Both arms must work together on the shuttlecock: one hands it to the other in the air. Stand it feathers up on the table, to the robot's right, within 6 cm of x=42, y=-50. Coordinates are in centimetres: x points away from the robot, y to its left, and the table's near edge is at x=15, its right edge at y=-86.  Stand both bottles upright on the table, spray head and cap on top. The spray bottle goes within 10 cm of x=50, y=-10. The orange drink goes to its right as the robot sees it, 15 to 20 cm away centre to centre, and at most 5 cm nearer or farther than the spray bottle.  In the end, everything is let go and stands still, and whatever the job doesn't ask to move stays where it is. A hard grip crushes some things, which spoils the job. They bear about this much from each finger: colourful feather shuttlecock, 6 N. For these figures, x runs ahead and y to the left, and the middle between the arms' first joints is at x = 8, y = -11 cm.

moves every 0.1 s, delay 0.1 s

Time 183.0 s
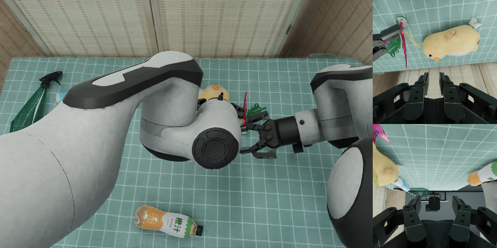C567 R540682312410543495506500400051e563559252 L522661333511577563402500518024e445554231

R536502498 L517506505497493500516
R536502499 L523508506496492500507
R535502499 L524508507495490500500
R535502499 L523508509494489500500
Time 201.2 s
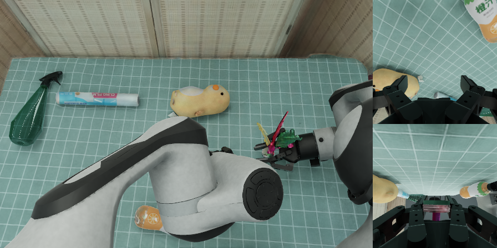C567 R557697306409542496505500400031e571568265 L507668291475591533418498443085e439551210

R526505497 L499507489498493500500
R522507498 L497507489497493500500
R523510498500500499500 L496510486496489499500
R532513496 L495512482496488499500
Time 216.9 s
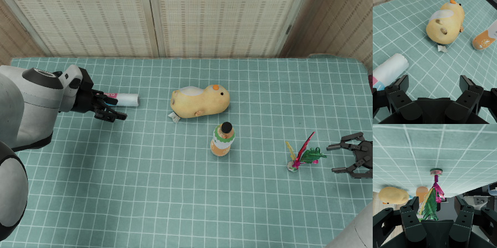C567 R611698303409542497503500400058e595585271 L447692343569572510552462423078e434564257

L468499511492494507500
L468500511492493507500
L469499511492493507500
L469499510492494506500
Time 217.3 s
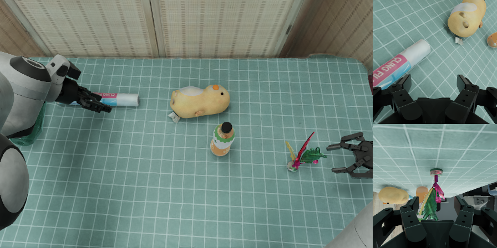C567 R611698303409542497503500400058e595585271 L433692348559580508563460434074e433566259

L468499510492494507500
L468499510492493507500
L469499511492493507500
L469499510492494506500
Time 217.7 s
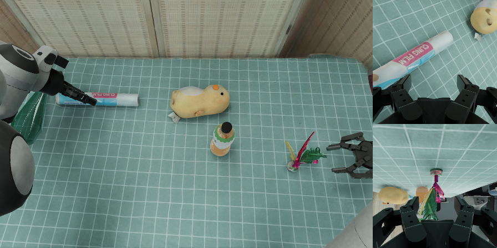C567 R611698303409542497503500400058e595585271 L420692353549587505574461445074e432568262

L468499510492494506500
L468498510492493506500
L468498511492493507500
L468499511492494507500
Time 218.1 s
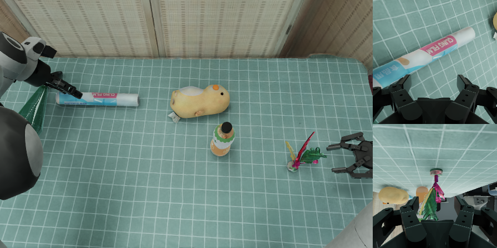C567 R611698303409542497503500400058e595585271 L406691357540592499583463458074e431573268

L468499510491494507500
L467499510491493506500
L468498511492493506500
L468499511492493506500
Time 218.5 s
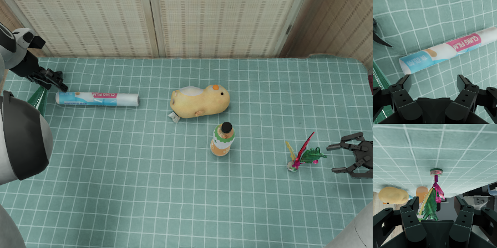C567 R611698303409542497503500400058e595585271 L390691363529595491591469472074e429581275

L468499511492493507500
L469498511492494507500
L469498510492494506500
L472498509493494505500
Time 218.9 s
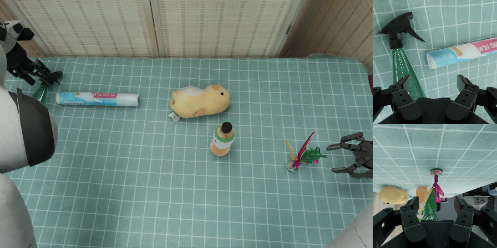C567 R611698303409542497503500400058e595585271 L378691366521596484596476483074e425589281

L476499508494495505500
L482499506495496504500
L489498504497498502500
L490499503498498501500
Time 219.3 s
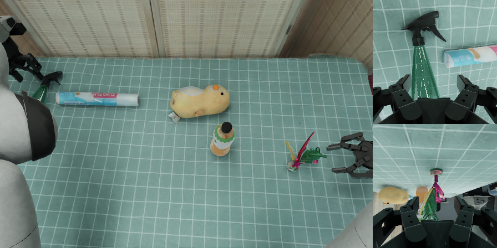C567 R611698303409542497503500400058e595585271 L369690370516596477598482490074e420598285

L490499501498497501500
L491500502497498502500
L493499502498498502500
L493499502498498501500
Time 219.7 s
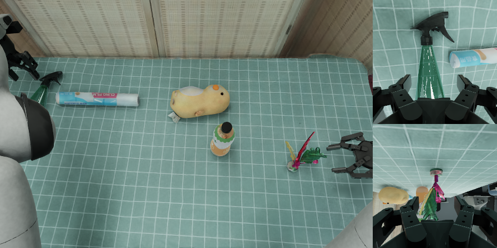C567 R611698303409542497503500400058e595585271 L365690371513596475599485494074e417603287

L492499501
L491500502498498501500
L495500502
hold
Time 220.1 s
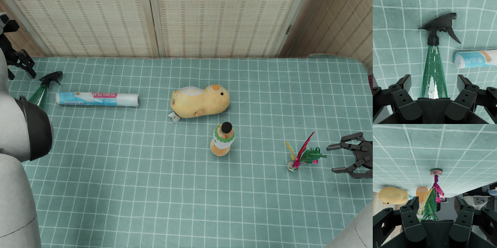C567 R611698303409542497503500400058e595585271 L363690372512596473599486496074e414606287

hold
hold
hold
hold
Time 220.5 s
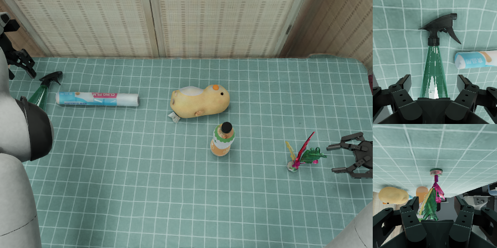C567 R611698303409542497503500400058e595585271 L363690372512596473599486497074e414607287

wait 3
L502514496
L503528492
L504538490
L504533491
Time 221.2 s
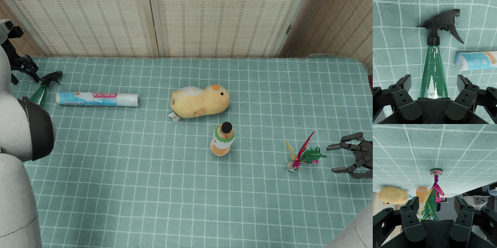C567 R611698303409542497503500400058e595585271 L364698369513595472599486497074e415607288

L502524494
L501520495
L501518496
L502516497
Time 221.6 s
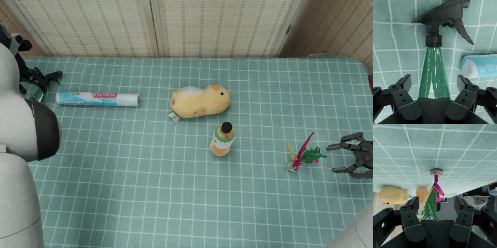C567 R611698303409542497503500400058e595585271 L365708366513595473599486497074e418607288

L502512498
L500506499
L500505499
L500506499
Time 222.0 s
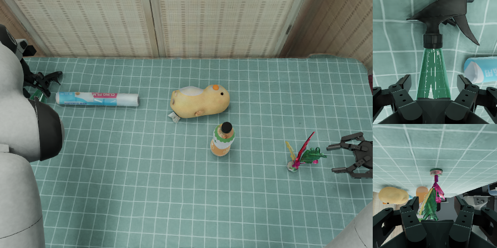C567 R611698303409542497503500400058e595585271 L365712365513595473599486497074e419608289

L500509499
L500509499
L500508499
L500506499
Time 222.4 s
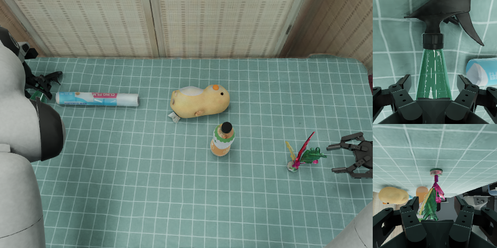C567 R611698303409542497503500400058e595585271 L366715364513595473599486497074e419608289

L500503500500499500460
L500501501500499500460
L499500501500500500460
L499500501500500500460
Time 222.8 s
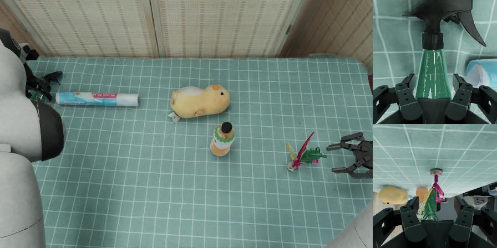C567 R611698303409542497503500400058e595585271 L366716364513595473599486498056e419608289

L499501501500500500460
L499501501500500500460
L499501501501500500460
L499501500501500500460
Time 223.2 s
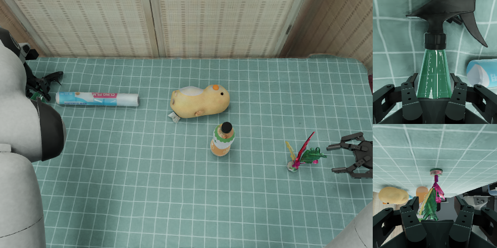C567 R611698303409542497503500400058e595585271 L366716364513595473599486498049e419609289

hold
hold
hold
hold
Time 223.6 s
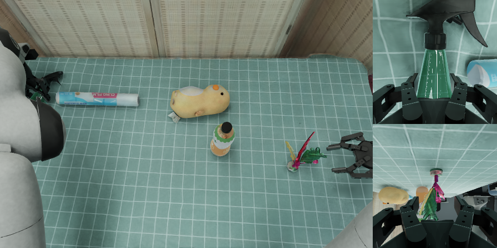C567 R611698303409542497503500400058e595585271 L366716364513595473599486498049e419608289

hold
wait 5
L500487500
L500473500
L507458497503502498490
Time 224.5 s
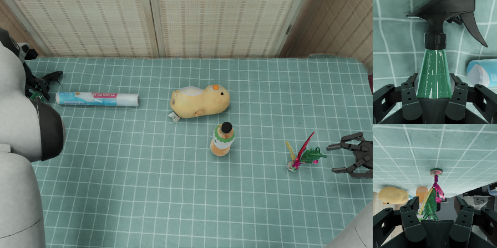C567 R611698303409542497503500400058e595585271 L365714364513596474599486497049e419606288

L515454494506504495490
L523462489510506492490
L526468489512507490490
L531472487513507489490
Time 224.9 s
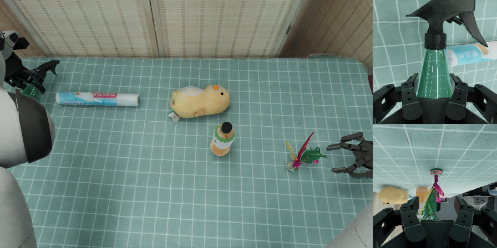C567 R611698303409542497503500400058e595585271 L372697363520597484597478488049e422591281

L533471487514508490490
L534477487512507491490
L533483487510506492490
L528488490509505493490
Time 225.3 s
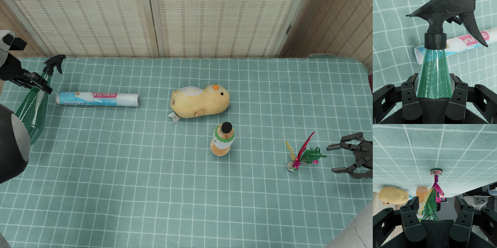C567 R611698303409542497503500400058e595585271 L385687357532595498591469472049e425574269

L528487491509504493490
L530485489509505493490
L530484489509505493490
L531485489510505493490
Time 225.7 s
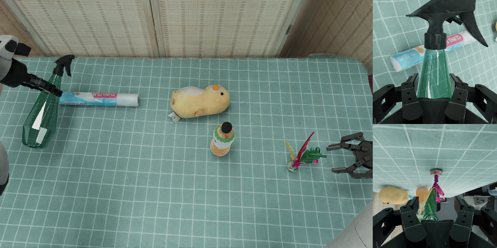C567 R611698303409542497503500400058e595585271 L397683353542591508585464461049e425566259

L531485489510505493490
L530486490509505493490
L530485490509505493490
L531485490510506492490
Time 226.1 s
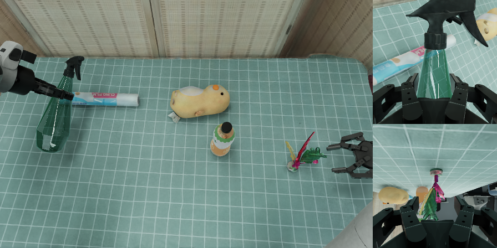C567 R611698303409542497503500400058e595585271 L410678349551584516578462450049e425560250

L530485489509505493490
L530486489509505493490
L532485490510506493490
L531486490510505492490
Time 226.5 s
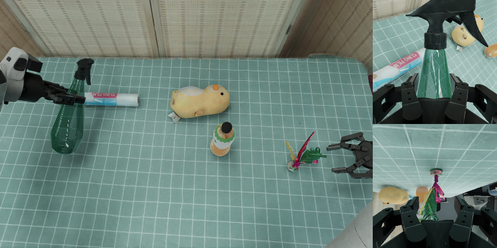C567 R611698303409542497503500400058e595585271 L422673344561576522570463439049e426557242

L530487490509505492490
L531488489510506492490
L530489490509505493490
L531489490510505493490
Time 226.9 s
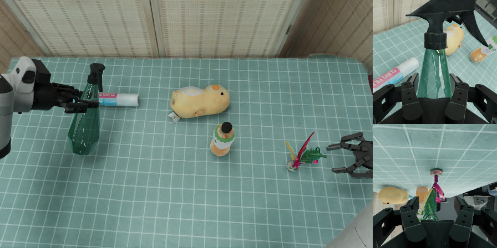C567 R611698303409542497503500400058e595585271 L435670339570566527560465428049e426554236

L532489490511506492490
L530491491509505492490
L529493490509505492490
L532492490511506492490
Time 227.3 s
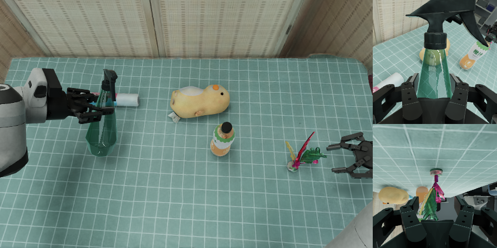C567 R611698303409542497503500400058e595585271 L447667335578555529551470420049e426553232

L529493490509505492490
L529495491509505493490
L531494491511506492490
L529496492509505492490
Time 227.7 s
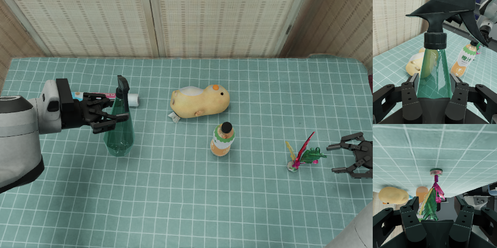C567 R611698303409542497503500400058e595585271 L461666329587541529540478411049e428553232

L529498492509505492490
L531495492511506491490
L529496491509506492490
L526497492509505493490
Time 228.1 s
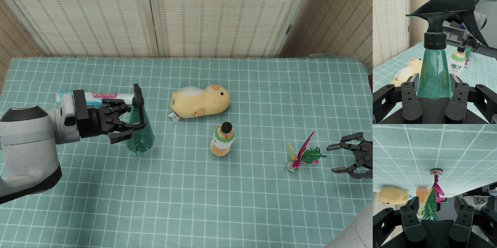C567 R611698303409542497503500400058e595585271 L474667324592528526531486406049e429554236

L523494494509505494490
L523495494507504494490
L519496496506503495490
L510495499504502496490
